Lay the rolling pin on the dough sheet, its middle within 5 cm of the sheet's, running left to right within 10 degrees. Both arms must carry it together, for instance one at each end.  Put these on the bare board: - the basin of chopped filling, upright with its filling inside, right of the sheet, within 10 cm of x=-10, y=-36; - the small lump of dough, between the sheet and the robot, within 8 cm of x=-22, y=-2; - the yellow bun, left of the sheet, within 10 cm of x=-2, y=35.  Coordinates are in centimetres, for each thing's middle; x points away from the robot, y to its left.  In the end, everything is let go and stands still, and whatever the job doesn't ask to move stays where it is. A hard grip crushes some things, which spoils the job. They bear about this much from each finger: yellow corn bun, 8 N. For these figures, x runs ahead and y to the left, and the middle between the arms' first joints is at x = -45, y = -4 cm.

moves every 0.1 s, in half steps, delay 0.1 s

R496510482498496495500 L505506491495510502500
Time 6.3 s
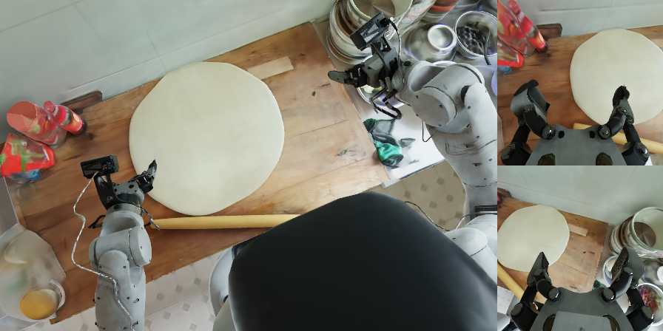C579 R554681347447557563576500565121e630682254 L423710288480558579597499526120e434693162

R492520465495490492500 L510512485492522505500
R483538436489482483492 L512520473483536511491
R478550415487478478492 L517524466478546513491
R473558400486474474489e536458490 L514526463477548515488
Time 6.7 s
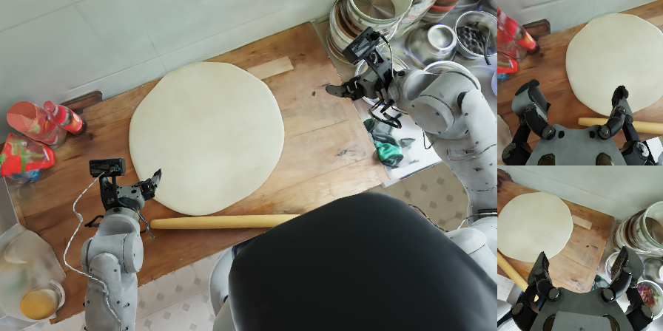C579 R552686338447564555570497571117e632680253 L427713284493564576600504505115e429689160

R475562397485472471493e540444500 L513524464477550515493
R478564394483470470490 L513524466477550515491
R476564393481470470493 L512522468477550515494
R473562394483470470490e522420544 L514524469477550515491
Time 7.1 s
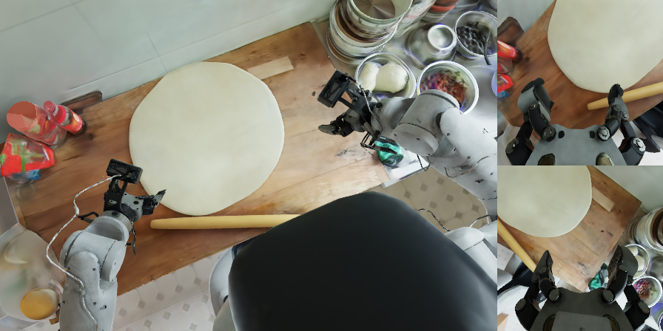C579 R547700315453581535552494585103e638670255 L431719275514578561592512463102e418680160

R475558397483470470493e514412561 L513522471477550515494
R481560397484468468490 L513522471478550513492
R478558398485468471493 L513520471478552513494
R467554398484470475490 L513522471477552515491
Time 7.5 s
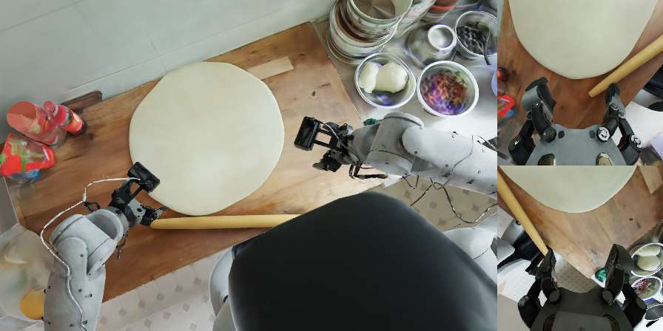C579 R544711297466592518534495594094e637663264 L434723269525587543574512434095e412675165

R464552397484470475493e438524569 L515520471477550515494
R466552398484470475490e437478596 L517522472478550513491e468464552
R475558397485468471493e421460609 L517524470478552513494e469460555
R477566395486468469491e401472604 L513528466477552515490
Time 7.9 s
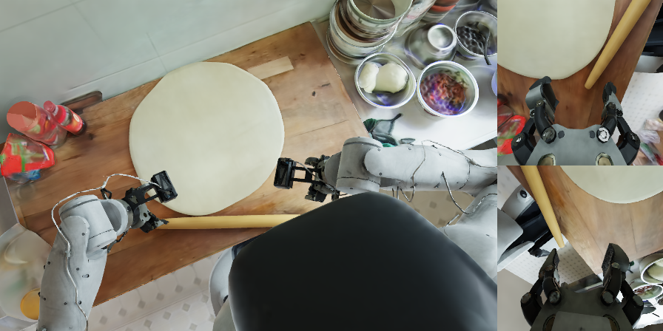C579 R537721277479598501516502599083e625669275 L438728262528594518543504410085e406669175

R480572394487466467494e381486596 L517532466477552515493
R486570418490472475494e396500566 L513536466479546516491
R490562447495482485500 L510544463479546516495e474384597
R496546477498494493500 L503548469484534513500e489422575
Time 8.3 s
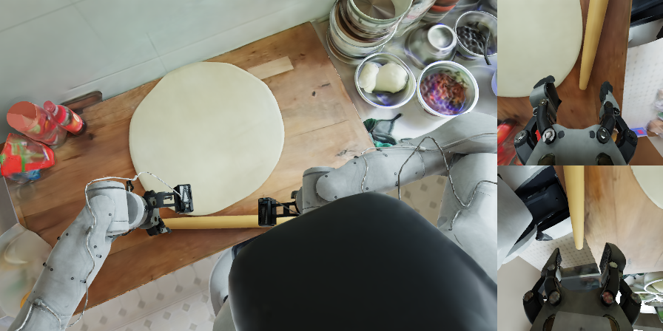C579 R533734260497600491499509600075e608667290 L442734256523597498514494401074e400656187

R499536487 L498546478490520509500e498460551
R500518496e489488511 L493524489496506505500
R499506497e491484512 L499506497
R500500504
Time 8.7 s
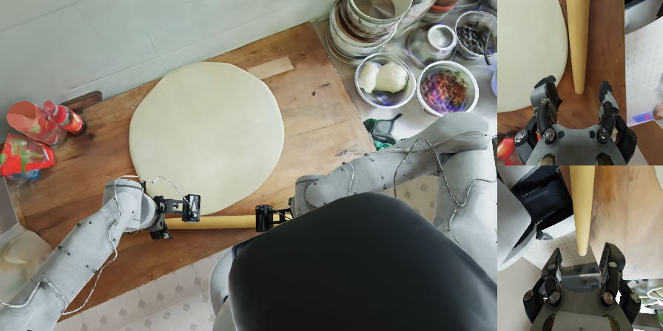C579 R533739257500599490497510599074e604668291 L442740253518598490503489401073e399648196

hold
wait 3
R498520499500498500490 L503520497500500500490
R498542499500498500490 L506542496500500500490
R500562494498498499490 L511562489498500499490
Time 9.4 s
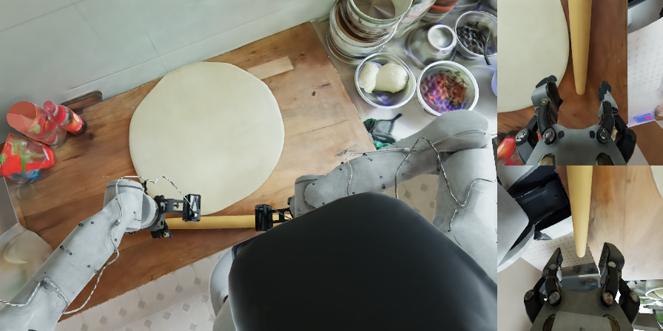C579 R532742258499600490497510599068e603668291 L442742253517598491503490401068e399649197

R502570490499500497495e480508503 L513570488498498499495e511520523
R503556491e478500509 L513558488e508508524
R505538498 L503538491
R502518501500500500460 L499518497499500502460
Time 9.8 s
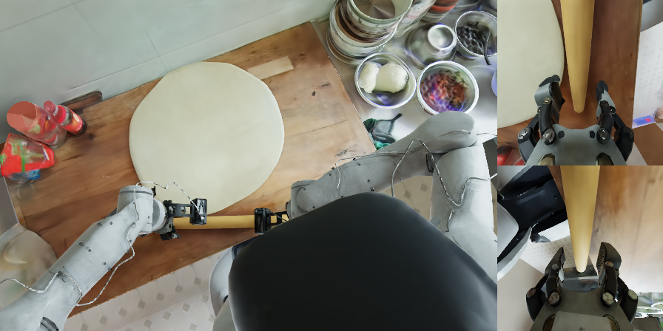C579 R532753257500599490497510599061e601670291 L445754252518598490503490401061e401652200

R501506498498500499460 L501508498498500499460
R501500498498500499460 L501502498498500499460
R501500498500500500469 L499502497500500500469
R500500500500500500469 L501502498500500500469
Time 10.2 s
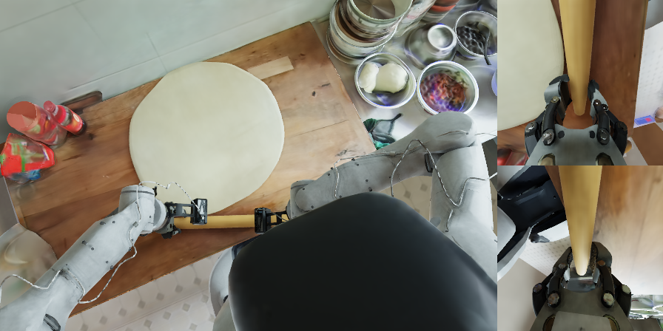C579 R533755257500599489496511599032e600670291 L445755252518598490503489401031e401652201

R500500500500500500469 L501502498500500500469
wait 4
R498474506 L497474503
R496448511 L496448511
R480430552506494502490 L483426541506496502490
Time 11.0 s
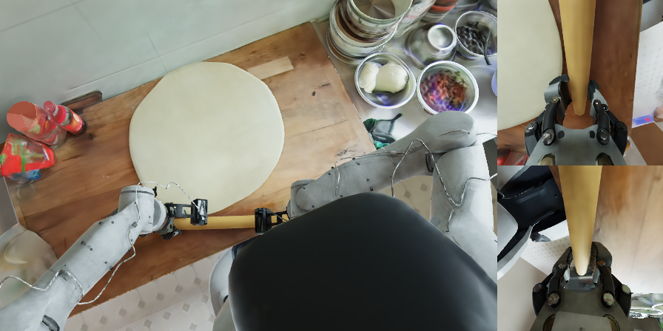C579 R533752257501599489496511599032e601669292 L445753251518598489503488401031e401651200

R472426588509490503490e493436530 L473418560509492503490
R459450621515486506490e487438529 L464442580516486504490e497458520
R456478641517484506490 L462470590518484504490e503472527
R453494643518484504490 L460488590515482506490
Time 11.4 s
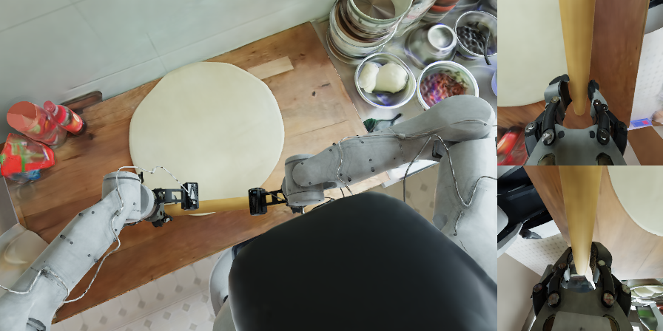C579 R527741275499600495488505599032e599660296 L440741262517598497511495401031e400645202

R453498643518484504490 L463492589515482506490
R453498645518482504490 L465494589518480504490
R453496645516482504490 L466496590518480504490
R451496642516484504490 L467498588516482504490
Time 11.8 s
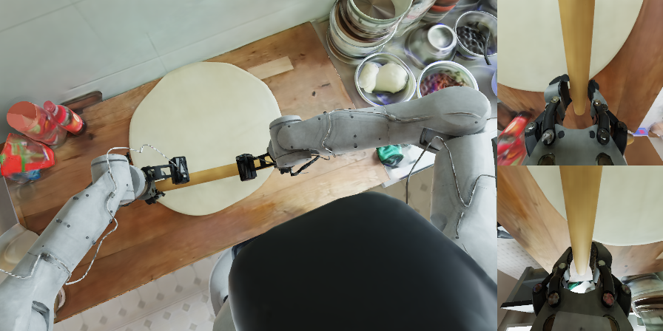C579 R517741307496600507473492596032e592656299 L433741281513599511526507404031e402645208

R449496641516484504490 L467498588518482504490
R450502639516484504490 L469508589516482504490
R452510636516484504490 L472516588516482504490e527514547
R466540598510490502490 L479544567510488502490
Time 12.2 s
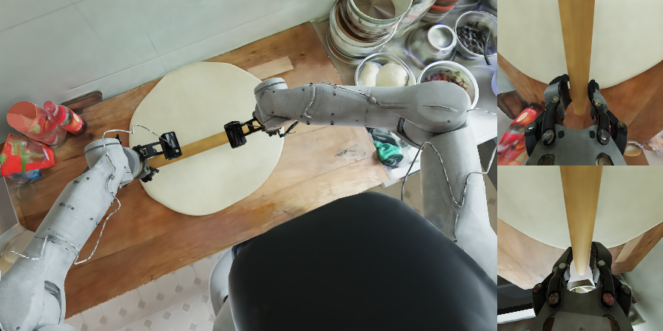C579 R509742331492598515462483591032e584655301 L428742296509597521536517408031e406648214

R476566559 L483568545504494500490
R491564524 L495564519
R497546507 L499544508
R499522502502500501524e496518494 L500518504502500501524
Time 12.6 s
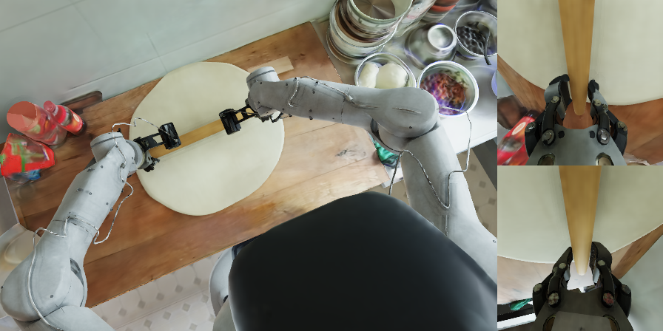C579 R504752342491598518460480589032e574659300 L425754304508597525540520410031e412653221

R499508502502500501524e501512496 L499506502502500501524
R498500499500500500522 L499500502500500500521
R500498500500500500506 L497500501500500500506
L499498502
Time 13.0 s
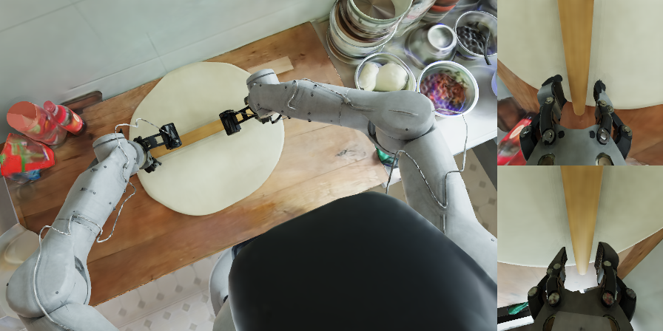C579 R504754342491598518460479589055e573661299 L425755305508596526540521411054e412655222

hold
hold
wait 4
R501482498 L498474493
R502466494 L497448486
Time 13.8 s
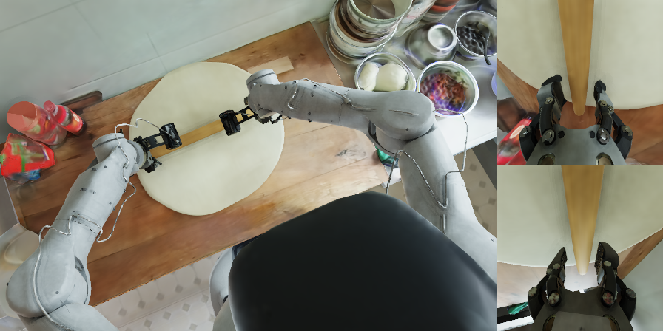C579 R505753342491598518460480589055e575660299 L425754304508596525539520410054e411653220

R510436491 L481418465500500500500
R517414489500498500500 L469400446497502501500
R549424506501492498500 L442428416495504502507
R576446520500486496500 L431462399495506502507
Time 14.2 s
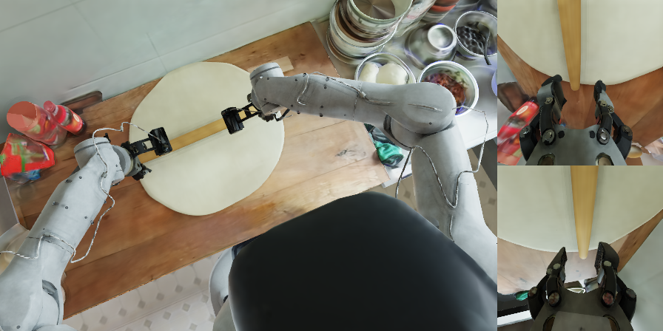C579 R508741340491598518458480589055e581655301 L420740295507597523538519410055e404646211

R601476531499486491500 L419488385492504504510
R602488536499486491500 L422492383493504502507
R608496536497486490495 L421492385493504502509
R608496538496486492495 L419492385492502504506
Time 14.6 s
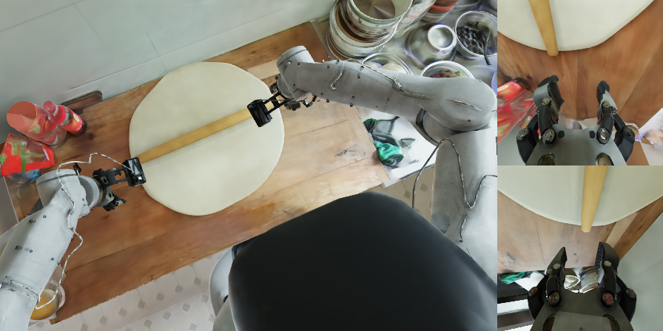C579 R527736346495599516448484584054e594650300 L404736273506598518534515407066e397640192

R606496537498486493495 L423490386492502504509
R608496536499488491500 L422490383493502502506
R606496535497488490500 L421492385493502502509
R608494538497486490500e515422499 L419492385490502503506
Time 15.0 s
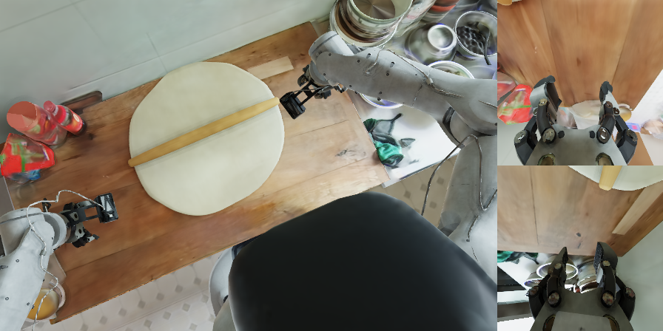C579 R547736352498599513438488578050e604646298 L388735250504599513531511406076e396636174

R614490543500486489500 L421492385490504503509
R616490543500486489500 L419490386492502504506
R614492538497486490494 L419488386492502504509
R612494537498486489494 L418488388493502502506
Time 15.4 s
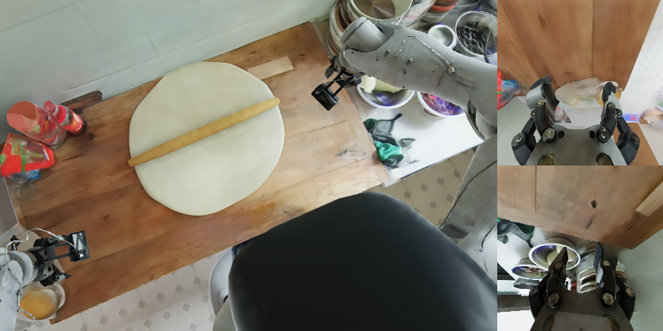C579 R568734360502599511429493570049e608636297 L372733226502600506527505404086e399632161

R606500537499488491494e498474499 L418490388493500502509
R599504533499488491500e488478504 L418492388494500504506
R583514529499490491500 L432508402495500502507
R562528523500494494500 L443522419496500500500
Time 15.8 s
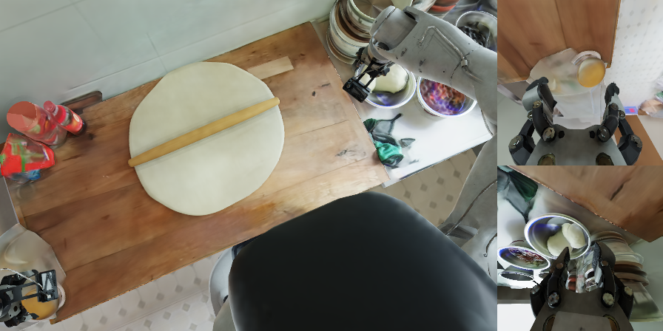C579 R587735367506599511422498562043e608632297 L356732204500600501524501403095e402633152

R534534511 L468532450
R516530504 L486536475
R502516501e483506506 L498524495
R500506500e488498504 L498510493
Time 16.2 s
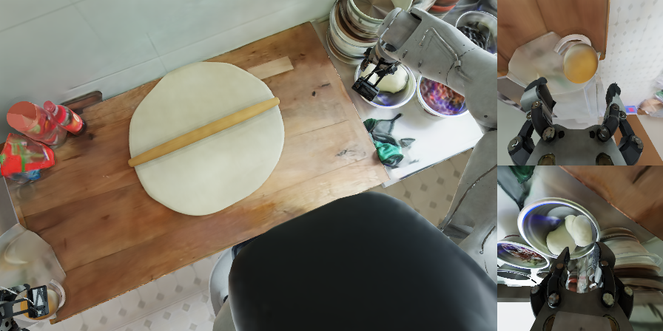C579 R593740369508599511421499561043e606635298 L350737196501600500524500403098e401633154

hold
hold
hold
hold
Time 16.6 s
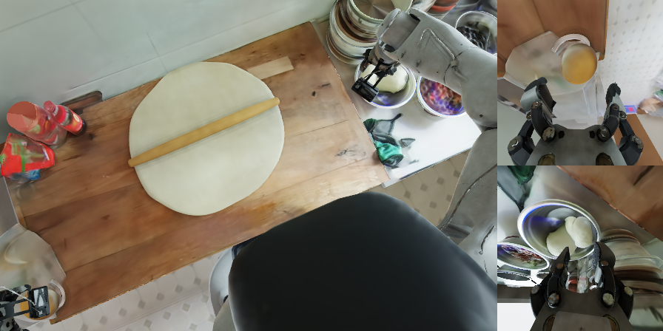C579 R593741369508599511421500561043e604635298 L350738196500600500524500403098e401633155

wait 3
R502520505498492499500 L502520501
R504540512498484499500 L503542503
R509562510499484497500 L503564497
R512574507499488497500 L503574493
R510562502499494497495 L502560488495500502495
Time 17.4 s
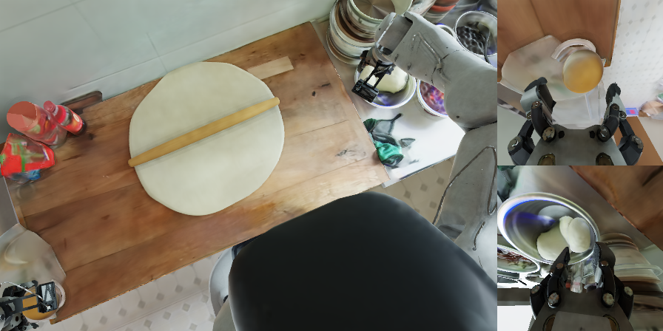C579 R593750372506599512415499552043e599642300 L351749198500600502524502403098e399633162

R509544499499500497495 L501542485496500500495
R503522499498502499495 L501520492498500499495
R496514494497500501495 L501506496498502499495
R494506493499498502495 L500500500500500500495
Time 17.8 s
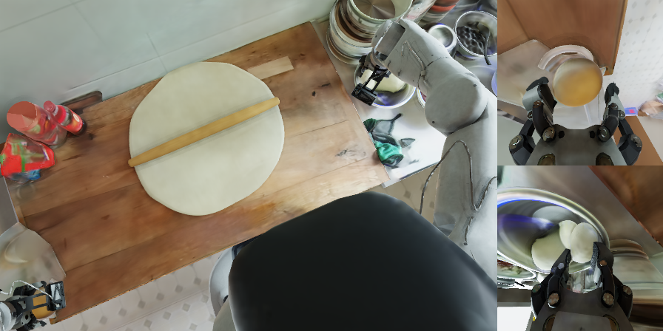C579 R595755373508599512415501553037e596648300 L351754196500600500524500403093e397634167

R494506493499498502495 L500500500500500500495
R494506493497500501495 L502500501500500500495
R496506494497500501495 L500500500500500500495
R496504494497500501495 L500500500500500500495
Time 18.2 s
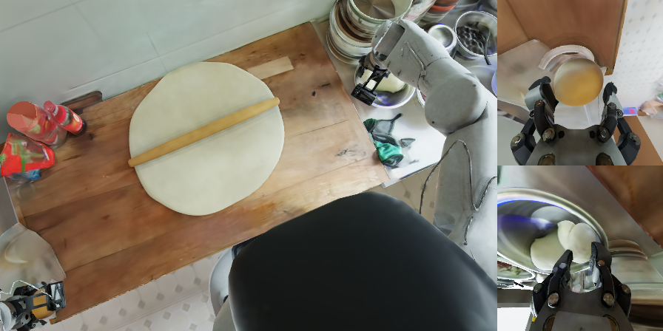C579 R595755373508599512415500552031e596648300 L351754196500600500524500403087e397634167

R498504495497500501495 L500500500500500500495
R498502495500500500495 L500500500500500500495
R499502497500500500495 L500500500500500500495
R499500497499500502495 L500500500500500500495
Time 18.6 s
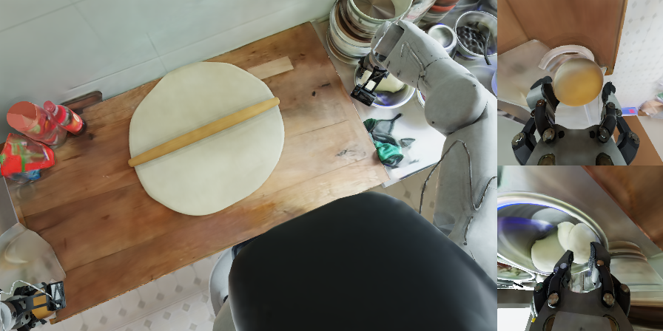C579 R594756373507599512415500552026e596648300 L351754196500600500524500403083e397634167

R501500498500500500495 L500500500500500500495
R502500501500500500508 L500500500500500500508
hold
R502474501 L500478500
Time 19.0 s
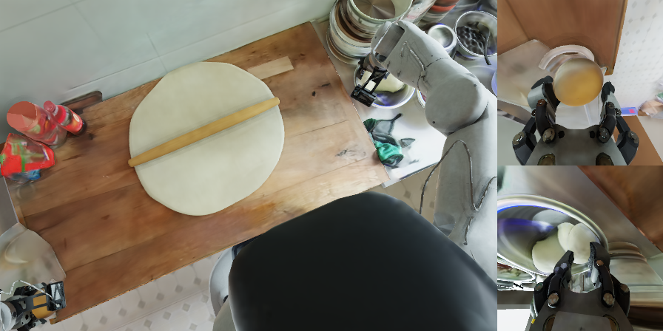C579 R594756372507599511415500552026e596647300 L351754196500600500524500403081e397634167

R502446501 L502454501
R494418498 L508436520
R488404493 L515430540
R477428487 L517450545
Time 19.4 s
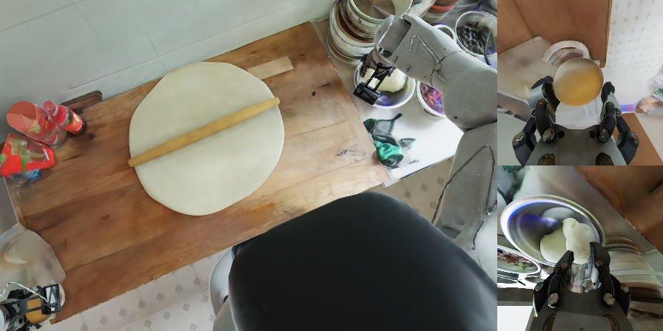C579 R593746370507599510415501552026e601639299 L352745196500600497524497403081e399633160

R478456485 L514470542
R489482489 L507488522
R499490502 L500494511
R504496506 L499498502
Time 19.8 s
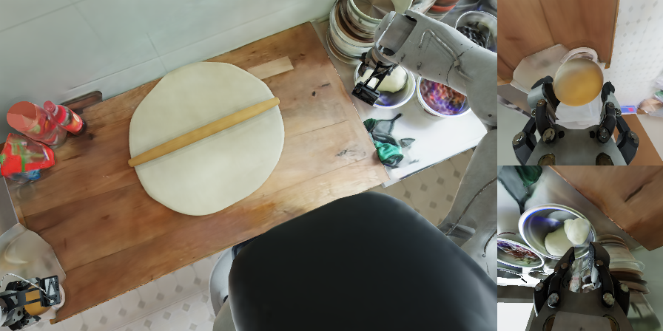C579 R589739367506599511414500552025e605632298 L355740201500600499524499403081e400632157

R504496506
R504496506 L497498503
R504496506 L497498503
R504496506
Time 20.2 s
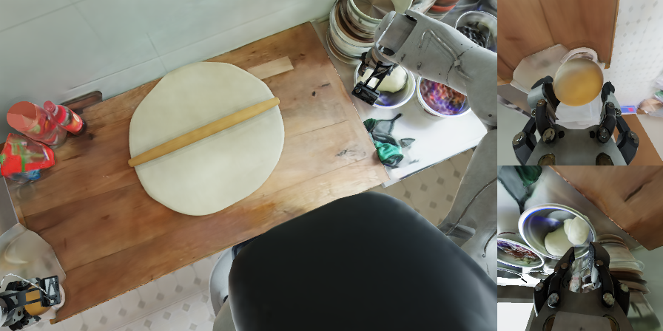C579 R589739367507599511414500552025e605632298 L355740201500600499524499403081e400632157

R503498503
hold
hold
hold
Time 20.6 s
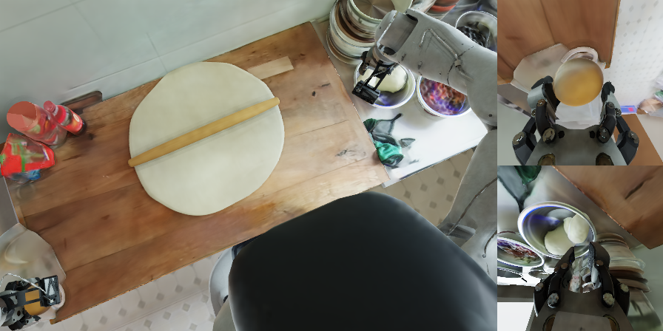C579 R590739367507599511415500552025e605632298 L354740201500600499524499403081e400632157

hold
R502514501497492501514
R506530502495484502505
R509554499490476503509
R511570498489472502505
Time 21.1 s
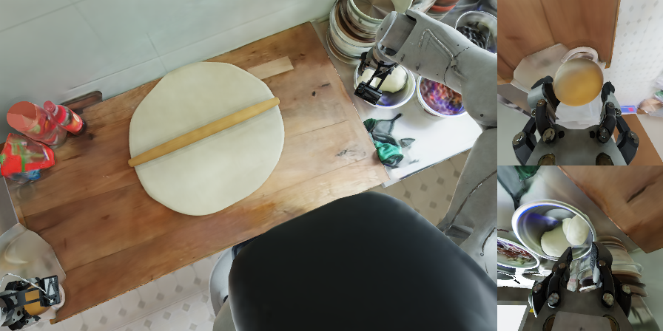C579 R590742368504599510411499545033e603634298 L354740201500600499524500403081e400632157

R512570496492484499505
R508562495496494499500
R502542494
R505528493
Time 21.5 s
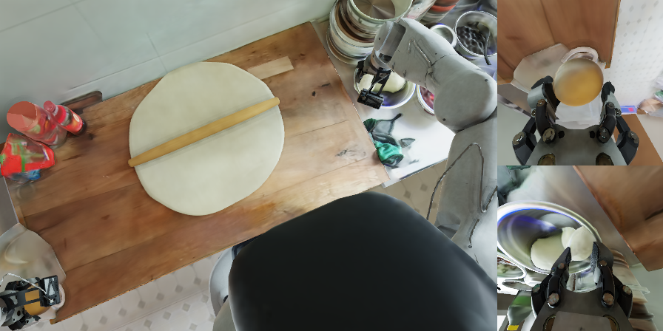C579 R592754368503600506407500536037e598644300 L354740201500600499524500403081e400632157

R499518491
R495512492
R493508491
R493508491
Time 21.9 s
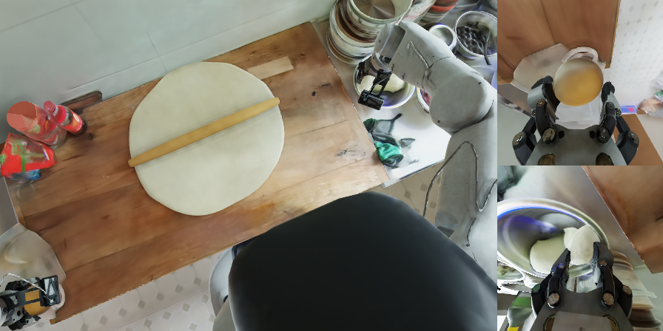C579 R593756369503600507407500536037e597646300 L354740201500600499524500403081e400632157

R491508490
R491506490
R492506493
R494504493
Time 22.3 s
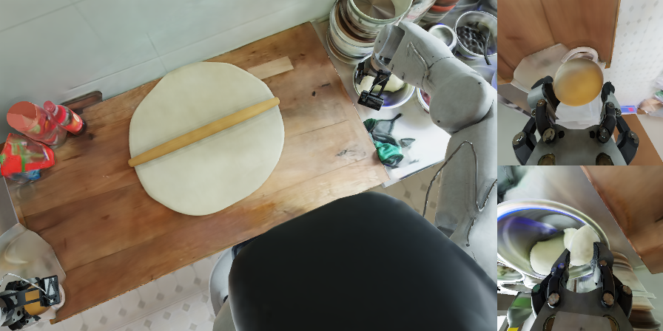C579 R593756368503600507407500536037e597646300 L354740201500600499524500403081e400632157

R494504493
R494504493
R494504493
R494504493
R494504493
R494504493
R494504493
R496504494
R496504494
R495504492499500502495
R495502490499500502495
R495502492497500501488
R496502494498500499488
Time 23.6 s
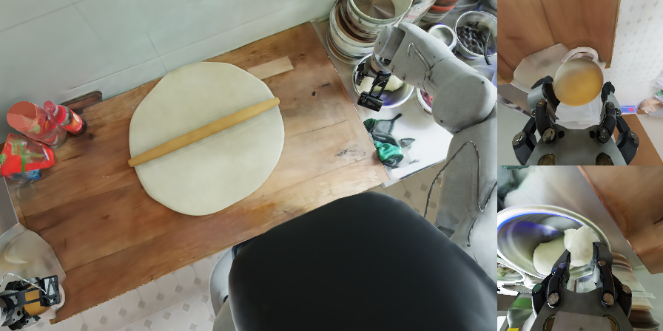C579 R593756367502600506407500536032e598645300 L354740201500600499524500403081e400632157

R497502497498500499488
R497502497500500500488
R499502497500500500488
R499500497500500500494
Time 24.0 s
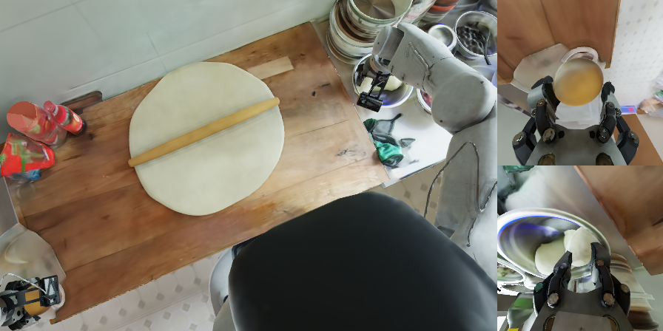C579 R592756367503600506407500536027e598645300 L354740201500600499524500403081e400632157

R499500497499500502494
R498500499500500500494
R500500500500500500504
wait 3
R500474500
R500446500
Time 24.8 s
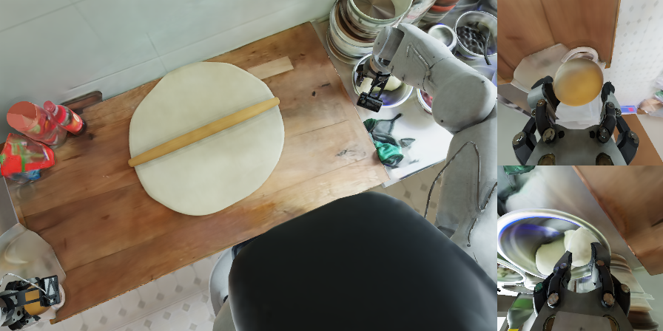C579 R592756366503600506406500535027e599644300 L354740201500600499524500403081e400632157

R493418497
R484404492
R478428485
R476458485
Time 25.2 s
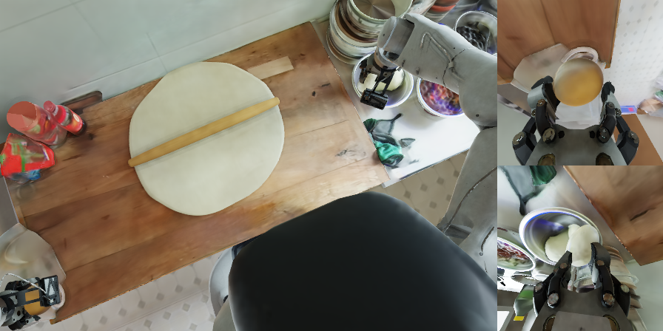C579 R590742364503600505406501535027e604633298 L354740201500600499524500403081e400632157

R489484489
R497492501
R504496506
R504496506
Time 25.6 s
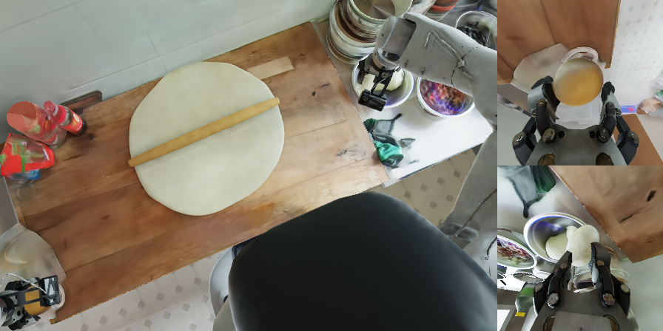C579 R587739361502600505406500535027e606629297 L354740201500600500524500403081e400632157

R504496506
R504496506
R502496505
R501498503
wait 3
R482500478500504500500 L507500511
R464500459500506500500 L512500519
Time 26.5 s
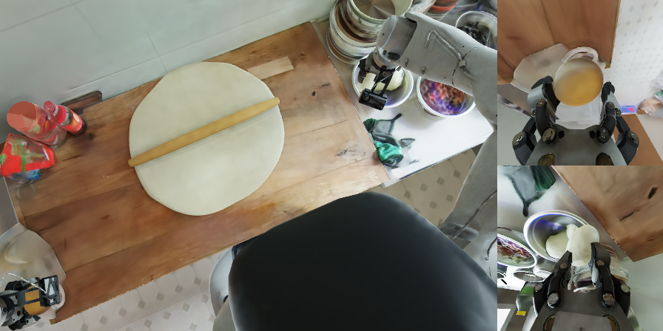C579 R588739361503600506407501536027e607629297 L354740202500600500524500403081e400632157

R430502425499508502500 L524502539
R412502405499512502500 L532502550
R396502389497512503500 L542504565
R396502389499512504500 L545504568
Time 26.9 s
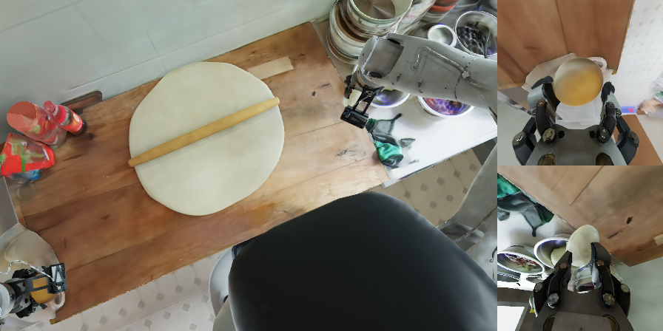C579 R575739347505600507410501544027e611627295 L359740210499600500525500403081e399632161

R398504385499512504500e487498506 L548504571
R400506384497512503500e464490516 L548504571
R405502388498510499500 L548506571
R405502390498510499500 L546506571
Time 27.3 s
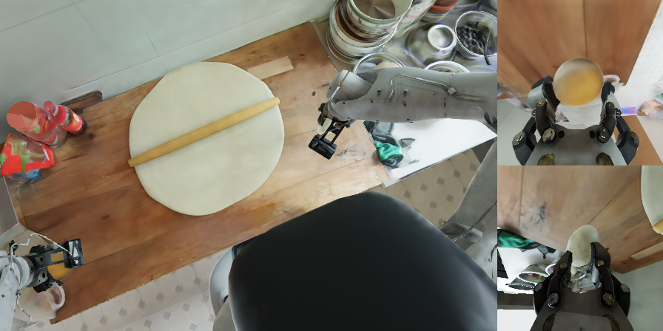C579 R556739325504600506416500554027e608627296 L368741225499600500525500403081e397631170

R404504385498512499500 L546506571
R404506385498512499500 L548504571
R405506383498510499500 L548504571
R404506385498510499500 L548506571e502490573
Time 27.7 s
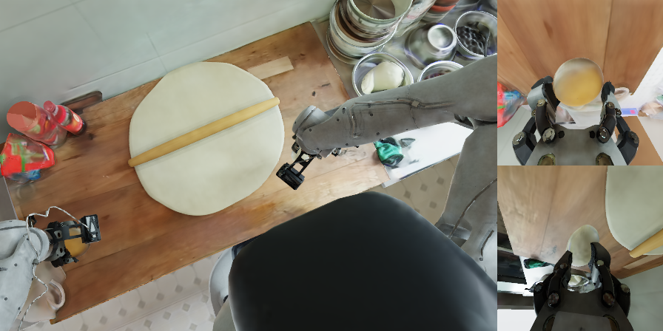C579 R534740301504600506424500565027e591629301 L378741242500600500525500403081e396631183

R404504385497510501500e410546513 L544508572e507488579
R404504385497512501500e410556507 L538506570
R404506381496512500500 L538516565
R403506383497512501500 L538530559
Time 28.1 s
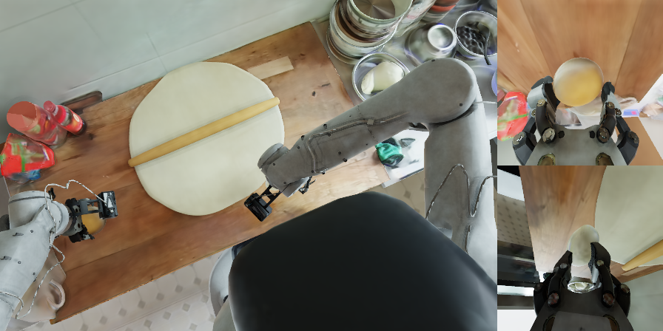C579 R518741283505600505430500571027e574635302 L386742255500600500525500403081e397631195

R406516386498512499500 L526544540e520514567
R410528387498510499500 L515552523e519518558
R436556421497506501500e420570464 L505550504
R463578450e452572467 L503544499
